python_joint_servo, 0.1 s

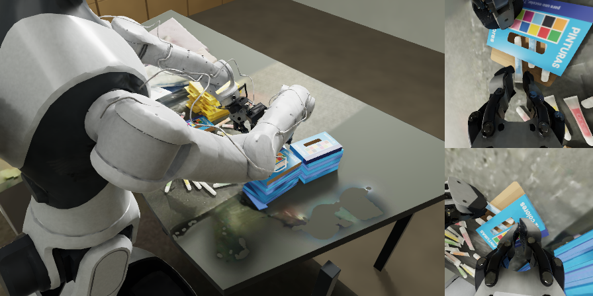R joints -31 -87 53 -40 -50 -8 68, 565 -64 28, 18 34 -92, 45 -86 -23, 0. L joints 16 -82 14 -34 62 -35 9, 558 23 18, 22 -57 -79, -94 8 -32, 14. Camera -187 -634 844, 50 55 -67, 74 -67 0
right.servo_j([-0.543, -1.513, 0.931, -0.691, -0.868, -0.141, 1.180])
right.gripper.move(0.000)
left.servo_j([0.275, -1.428, 0.248, -0.600, 1.085, -0.615, 0.161])
left.gripper.move(0.014)

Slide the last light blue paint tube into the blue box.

right.servo_j([-0.537, -1.519, 0.929, -0.672, -0.870, -0.145, 1.174])
left.servo_j([0.270, -1.409, 0.254, -0.611, 1.094, -0.618, 0.172])
